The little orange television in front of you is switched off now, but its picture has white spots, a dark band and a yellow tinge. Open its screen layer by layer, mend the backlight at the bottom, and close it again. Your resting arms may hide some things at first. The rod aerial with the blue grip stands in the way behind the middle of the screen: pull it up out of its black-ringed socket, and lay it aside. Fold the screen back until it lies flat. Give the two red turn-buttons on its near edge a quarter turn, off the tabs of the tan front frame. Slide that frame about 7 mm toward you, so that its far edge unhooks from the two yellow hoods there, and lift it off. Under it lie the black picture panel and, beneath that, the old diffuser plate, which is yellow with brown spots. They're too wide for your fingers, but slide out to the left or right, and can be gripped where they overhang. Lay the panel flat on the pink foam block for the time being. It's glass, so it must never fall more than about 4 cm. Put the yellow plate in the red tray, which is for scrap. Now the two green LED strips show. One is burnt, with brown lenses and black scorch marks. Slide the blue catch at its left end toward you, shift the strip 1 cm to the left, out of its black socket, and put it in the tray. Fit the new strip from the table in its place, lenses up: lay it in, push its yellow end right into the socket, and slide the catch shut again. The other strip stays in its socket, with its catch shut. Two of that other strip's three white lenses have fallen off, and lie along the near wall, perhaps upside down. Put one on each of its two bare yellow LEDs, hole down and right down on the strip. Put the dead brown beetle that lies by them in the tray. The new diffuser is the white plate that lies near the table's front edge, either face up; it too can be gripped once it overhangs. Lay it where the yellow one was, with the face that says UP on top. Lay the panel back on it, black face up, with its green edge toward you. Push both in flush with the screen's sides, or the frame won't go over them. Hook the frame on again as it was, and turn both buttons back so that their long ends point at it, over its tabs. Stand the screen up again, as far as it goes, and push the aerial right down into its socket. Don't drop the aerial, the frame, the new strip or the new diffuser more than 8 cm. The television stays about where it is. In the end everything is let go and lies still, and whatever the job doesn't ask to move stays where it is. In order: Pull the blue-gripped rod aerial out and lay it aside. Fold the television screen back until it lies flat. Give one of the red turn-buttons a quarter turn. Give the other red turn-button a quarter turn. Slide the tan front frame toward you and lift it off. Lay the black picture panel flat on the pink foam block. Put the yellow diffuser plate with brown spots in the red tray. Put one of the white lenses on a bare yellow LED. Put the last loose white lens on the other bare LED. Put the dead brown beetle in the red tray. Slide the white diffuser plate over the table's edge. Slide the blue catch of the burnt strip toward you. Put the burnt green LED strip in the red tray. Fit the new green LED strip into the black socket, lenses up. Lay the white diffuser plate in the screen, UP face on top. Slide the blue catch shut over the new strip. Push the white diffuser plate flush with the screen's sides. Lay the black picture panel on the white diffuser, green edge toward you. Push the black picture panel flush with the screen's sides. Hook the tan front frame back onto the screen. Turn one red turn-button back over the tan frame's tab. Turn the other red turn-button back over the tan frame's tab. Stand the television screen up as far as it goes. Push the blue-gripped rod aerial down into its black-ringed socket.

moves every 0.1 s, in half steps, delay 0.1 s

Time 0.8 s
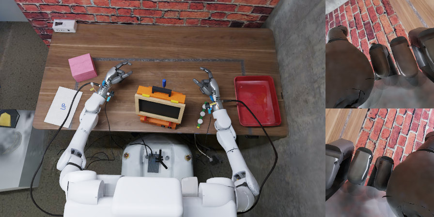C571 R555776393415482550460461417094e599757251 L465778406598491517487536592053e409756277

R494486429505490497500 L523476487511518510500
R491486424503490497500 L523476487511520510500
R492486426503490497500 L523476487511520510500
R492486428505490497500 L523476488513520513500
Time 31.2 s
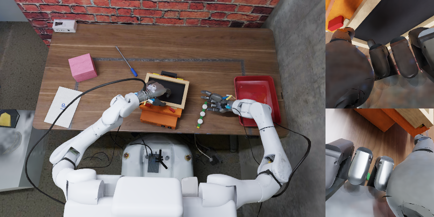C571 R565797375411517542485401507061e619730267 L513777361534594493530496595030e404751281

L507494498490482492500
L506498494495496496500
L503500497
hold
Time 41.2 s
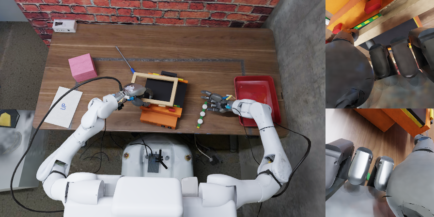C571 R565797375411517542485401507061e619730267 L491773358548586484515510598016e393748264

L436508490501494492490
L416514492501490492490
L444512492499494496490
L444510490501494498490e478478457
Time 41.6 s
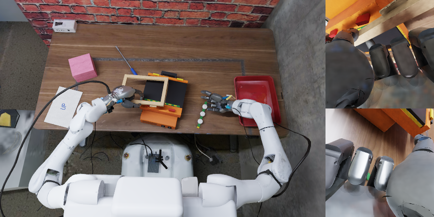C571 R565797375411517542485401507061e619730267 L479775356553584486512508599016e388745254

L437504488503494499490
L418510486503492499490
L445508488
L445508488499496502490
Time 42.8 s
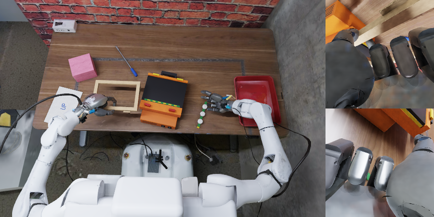C571 R565797375411517542485401507061e619730267 L445778348548588496503502600016e383737230

L447532487503496509490
L437542482503496509490
L460526487501498504490
L473540493499498502490
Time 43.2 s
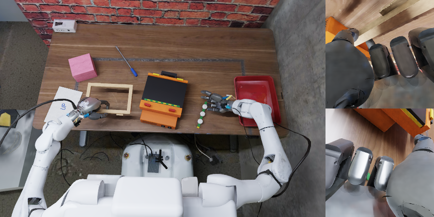C571 R565797375411517542485401507061e619730267 L436783346542591499501500600016e384736225

L478556497
L477574494499498502490
L486546498
L492546499
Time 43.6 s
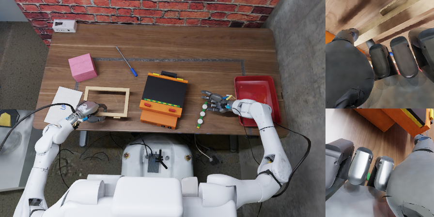C571 R565797375411517542485401507061e619730267 L430795345540592500500501600016e385737225

L491558503
L490566499
L496554499
L500544500
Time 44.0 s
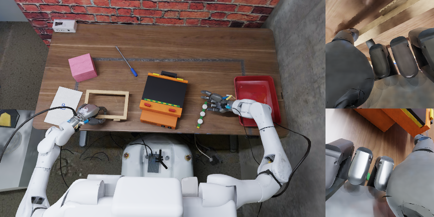C571 R565797375411517542485401507061e619730267 L429805345540592500500500600016e386739226

L502534501
L504526501
L503518503
L501514503
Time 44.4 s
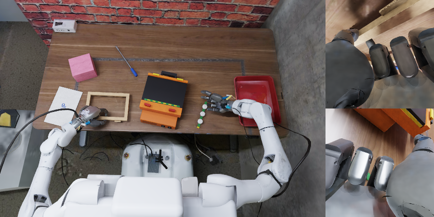C571 R565797375411517542485401507061e619730267 L429812345540591500500500600016e387741228

L501504503500500500521
L499500502500500500521
L500498500500500500515
hold
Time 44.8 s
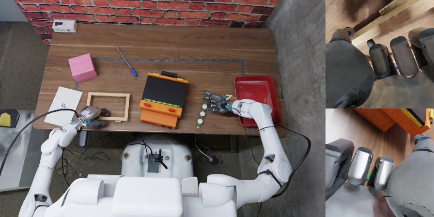C571 R565797375411517542485401507061e619730267 L429813345540591500500500600030e387741228

L500478500
L500460500
L499450502
L497450501
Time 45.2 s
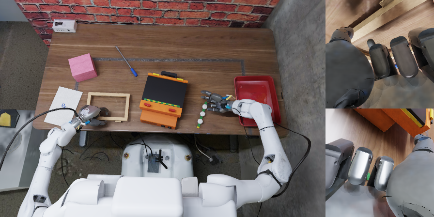C571 R565797375411517542485401507061e619730267 L429807345541591500500500600032e386740227

L498470499
L498488499
hold
hold
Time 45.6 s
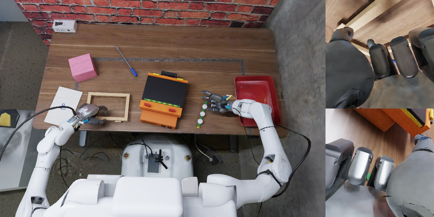C571 R565797375411517542485401507061e619730267 L429803345541591500500500600032e385738226

hold
R472500510501498498500 L490494491497504489529
R443500519501494498500 L483488482497508478529
R422494525502492501500 L468492481497508478515
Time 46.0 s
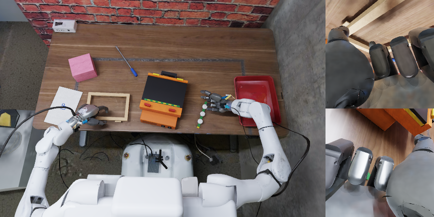C571 R563798376411518541484402508061e619730268 L429802343546589498503501600052e385738227

R454494519 L465488478494510473500
R482494509 L462484473493512468500
R497498501 L464484476490508467500
L472482483483506467500
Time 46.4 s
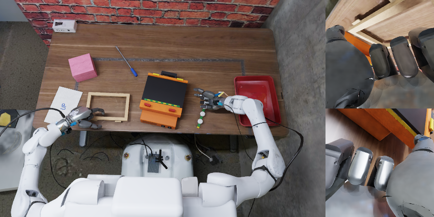C571 R555798379410518539484402506061e616733271 L424797338564576491511503599060e382736234

L485482493481502469500
L494480500478498472500
L508478509475494473500
L516480516472490476500
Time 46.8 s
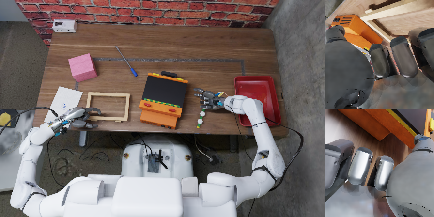C571 R555798379410518539484402506061e616733271 L422791337581557482512514598060e381735242

L526478523471486478500
L536476526471486480500
L540478532470484484500
L542478539469480486500
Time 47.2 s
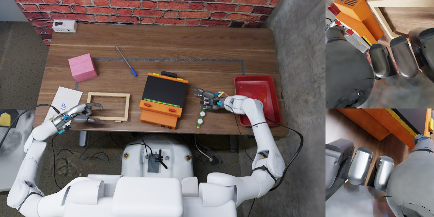C571 R555798378410517539484402506061e616733271 L427785345591537483504535594060e379731241

Re505490504 L548478541471480486500
Re505490504 L553482543470480488500
L554484547471478491500
R501496503 L553484549471478491500
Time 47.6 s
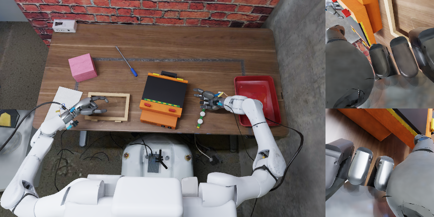C571 R555798378409518539484402507061e616732272 L435782353596527491494552585060e377727241

R501496503 L537490529483488494500
L538490531485490495500
L541492547477482493500
L537490535483488494500
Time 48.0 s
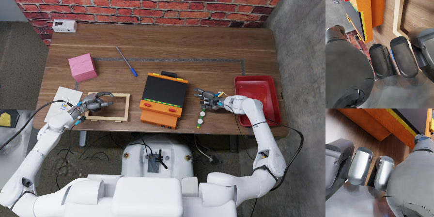C571 R555798378410518539484402506061e616732272 L443781363598520501486568572060e376726244

L538490538484488497500e508520526
L543494550477482494500e513530538
L541486541483488493500
L540488545485490495500
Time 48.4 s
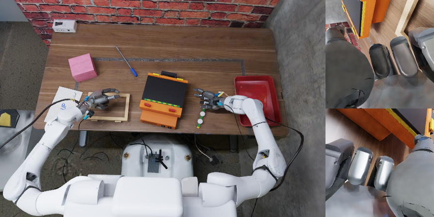C571 R555798378410518539484402506061e617732272 L449781369598517507482577562060e377729249

L543500554477484494500
L540496545483488494500
L543494550483492494500
L543506556475490494500
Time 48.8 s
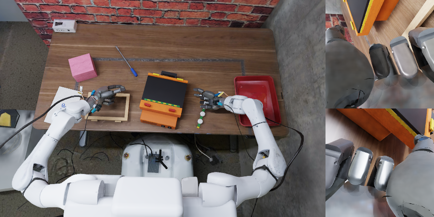C571 R555798378410518539484402506061e617732272 L456782377598515514480586548060e381734259

L537502548480492496500
L536502552478494497500
L537518554472496497500
L531510546480498496500
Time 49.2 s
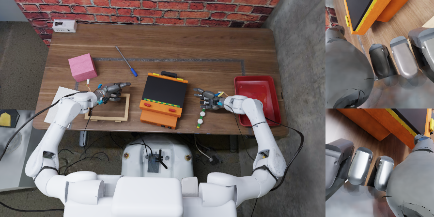C571 R555798378410518539484402506061e617732272 L464787386597516516480594527060e388739275

L525510540482502496500
L519522533477504499500
L519522531477504499500e523466577
L515508526488504498500e509464556
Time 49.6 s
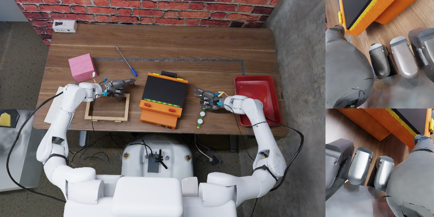C571 R555798378410518539484402506061e617732272 L468790391598516512482597514060e395738287

L502514520491504503500
L499518515489506503500
L505514512489506501500
L505510512492504499500e511468537
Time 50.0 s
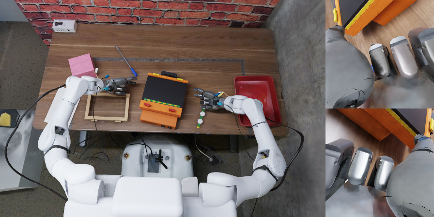C571 R555798378410518539484402506061e617732272 L470793394598517506483598506060e398732297

L505510510492504499500e509466537
L496514511491504503500
L498514514491504503500
L503506509496504501500
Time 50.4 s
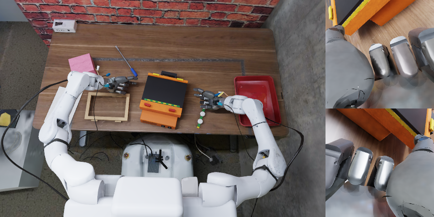C571 R555798378410518539484402506061e617732272 L470796395598517503483598501060e400728302

L503500505
hold
hold
hold
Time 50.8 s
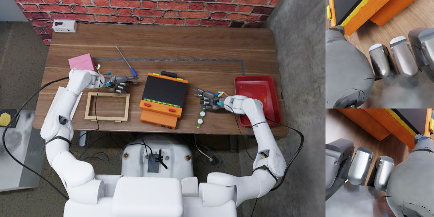C571 R555798378410518539484402506061e617732272 L471796396598517501483598500060e402728305

L528502499
L557504493
L579502484
L580504482
L568506484e515506507
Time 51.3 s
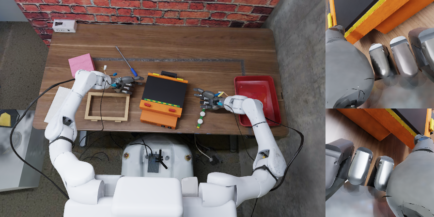C571 R555798378410518539484402506061e617732272 L480797395598518502482598500060e404730305

L559510486e510500508
L527520494
L511518497
L505516497
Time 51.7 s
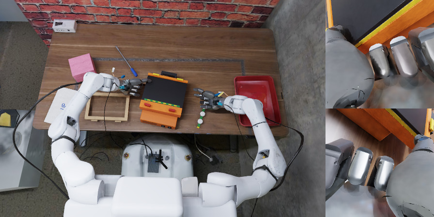C571 R555798378410518539484402506061e617732272 L490799393598517501483598500060e407731306

L503518499
L503514499e499492504
L501510496e496492505
L484512497
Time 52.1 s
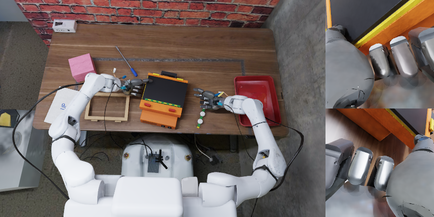C571 R555798378410518539484402506061e617732272 L491800393599516502484599501060e407731306

L475510500
L468510502
L467510504
L467510504
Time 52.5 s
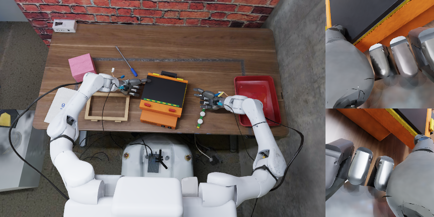C571 R555798378410518539484402506061e617732272 L488800393599516501484599501060e406730306

L468510502
L468510502e486482504
L467510504e488480505
L465512503
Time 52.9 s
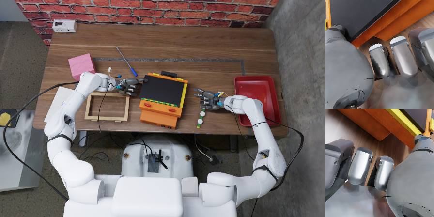C571 R555798378410518539484402506061e617732272 L483800394599516501484599501060e404728307

L465510503
L477510501
L485510501
L490502499
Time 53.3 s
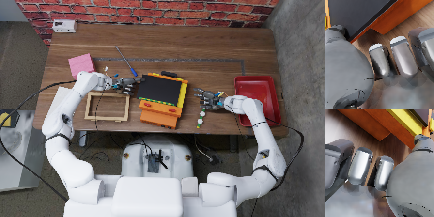C571 R555798378410518539484402506061e617732272 L480800395599516501484599501060e403726307

L490494499
L487486494498500499478
L489480490497502497478
L485482481496504494491
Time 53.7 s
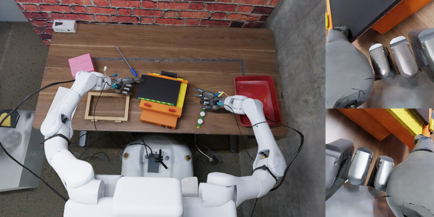C571 R555798378410518539484402506061e617732272 L478798394599516501484599500044e401725306

L487488477496506492500
L488490479497504495500e481482494
L494496487e486482498
L492496491500502500500
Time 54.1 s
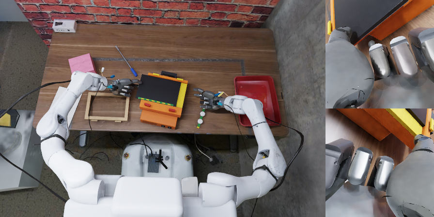C571 R555798378410518539484402506061e617732272 L477796390599511498489599498039e399723305

L493496489499504497500
L494492487499504496500
L493494489499502496500
L491494489499502496500
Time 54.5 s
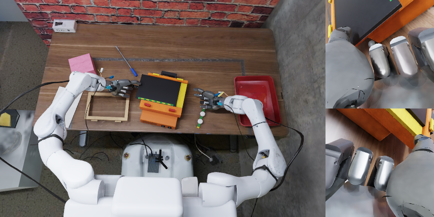C571 R555798378410518539484402506061e617732272 L475794388600509496491600497039e397721305

L495498490
L496500494
L499502496
hold
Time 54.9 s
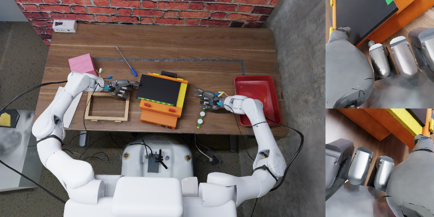C571 R555798378410518539484402506061e617732272 L475793387600507495492600497039e396721304

hold
hold
hold
L506502500500502500485
L515502501498502499485
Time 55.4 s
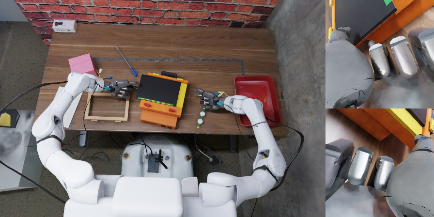C571 R555798378410518539484402506061e617732272 L475794387600508495492600497032e396721304

L521502500497502501494
L521502500
L514500502500502500476
L508500502500502500475
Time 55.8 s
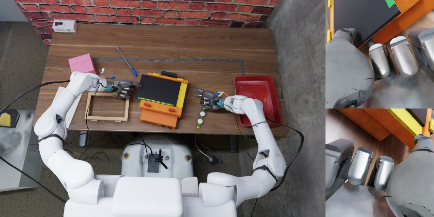C571 R555798378410518539484402506061e617732272 L478794387599508493492600496005e398721305

L503500503
L501502503
L501502503
L501502503e501488509
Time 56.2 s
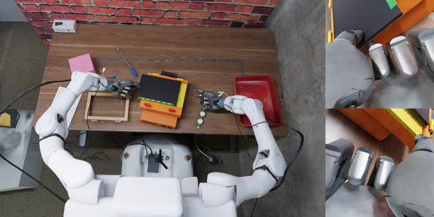C571 R555798378410518539484402506061e617732272 L479794387599508493492600496005e398721306

Le502488507
L497502503
L496494505
L496488505
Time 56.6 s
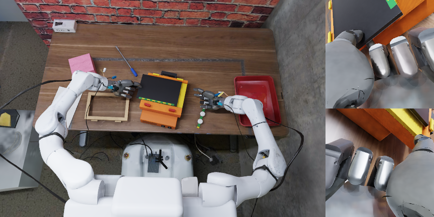C571 R555798378410518539484402506061e617732272 L480794387599507492492600496005e399720307

L497482503
L499476504
L501468504
L499462504
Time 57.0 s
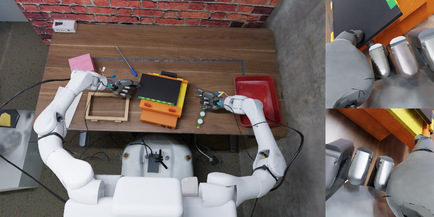C571 R555798378410518539484402506061e617732272 L479792387599508493492600496005e398719307

L501456503
L499452504
L501468503e491476503
L499484504e495482503
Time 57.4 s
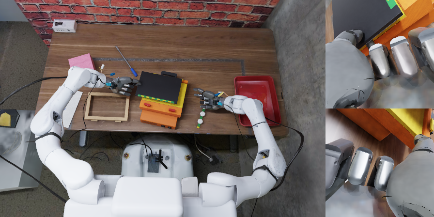C571 R555798378410518539484402506061e617732272 L479783388600507493493600496005e396716307

hold
hold
hold
hold
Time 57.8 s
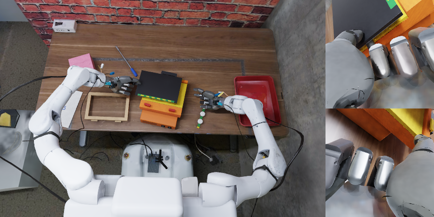C571 R555798378410518539484402506061e617732272 L479783388599508493492600496005e395714306

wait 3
L472498510500490500498
L443496519500480500498
L424498526499476502498
L451500516500486500498
L453498514500484500498
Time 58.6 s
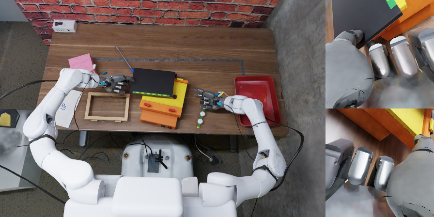C571 R555798378410518539484402506061e617732272 L468782391600508505492600495005e390713302

L442498517500478500498
L422500519501476503498
L450502511499486502498
L451502509500484500498
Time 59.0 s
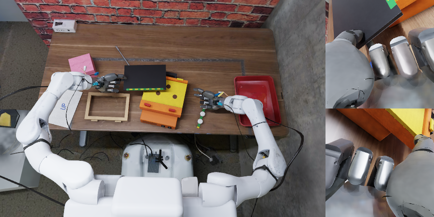C571 R555798378410518539484402506061e617732272 L458782394598509517492600494005e386713297

L441498514500478500498
L419502516499474502498
L449502509499484502498
L451502507500484500498
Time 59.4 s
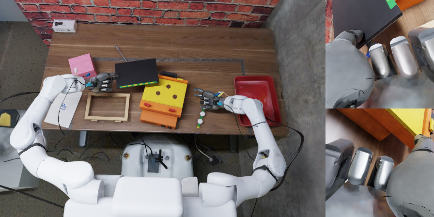C571 R555798378410518539484402506061e617732272 L445781397594509532492599493005e382711291

L442500511500480500498
L420504512499476502498
L448504506499484502498
R482502503 L451504503499484502498
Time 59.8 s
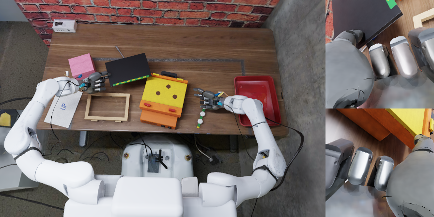C571 R555798378410518539484402506061e616733272 L434781399589509544493599492005e379710286

R465504505499502502500 L442502504500478500498
R448504506 L420504506499474502498
R463504503 L447506502499484502498
R465502503498500499500 L449504500500484500498
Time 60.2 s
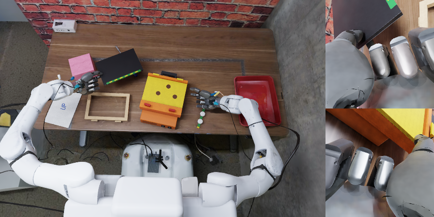C571 R550798379410517540484401507061e615735273 L424781400583509555494599491005e377708282

R462504507 L441502502500480500498
R448502506499502502500 L420506501499474502498
R465502503 L448506500499484502498
R470506501 L451508497497484501498e494504479
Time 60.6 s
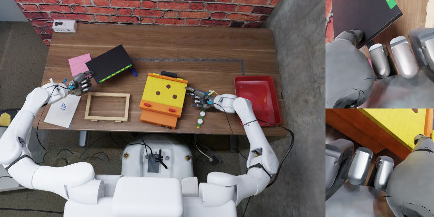C571 R542798381410518541484402507061e612738275 L411781401574509566496599491005e375706277

R472510501 L440508497498480499498e493502475
R465512503 L422508496499474502498
R476506503 L447510493499484502498
R489506501 L452508493499484502498
